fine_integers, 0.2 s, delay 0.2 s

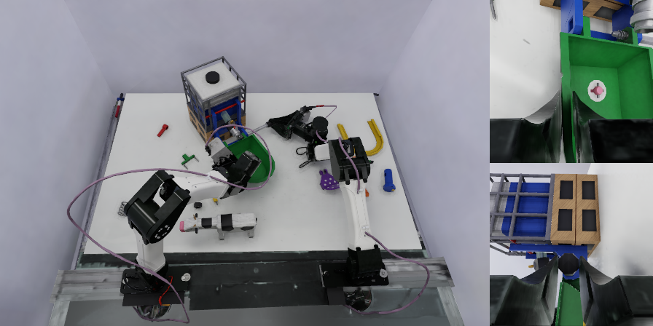R 577 -93 59, 60 80 2, 1 1 -100, 22. L 375 74 73, 82 22 -52, 46 -80 38, 10. Camera -169 60 981, 52 -3 -86, -3 -100 2
57691,-9281,5912,-14953,4990,-5113,2197,37453,7441,7268,24813,9456,14843,952

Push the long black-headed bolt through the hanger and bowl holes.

56943,-7769,5952,-15060,4926,-5061,0,37453,7440,7294,24838,9450,14838,0
